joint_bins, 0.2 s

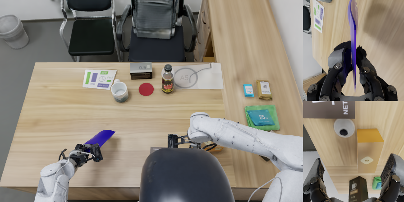R joints 17 -55 -25 -102 -7 -21 70, 384 -139 149, 0 -1 -100, 100 -1 0, 109. L joints 111 -58 -113 -126 111 -56 -11, 370 347 168, 68 -25 -69, -73 -25 -64, 3. Camera 67 32 1214, 46 2 -89, 1 -100 -2

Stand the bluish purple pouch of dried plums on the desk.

128 128 128 128 128 128 128 232 102 152 157 134 89 127 87 0
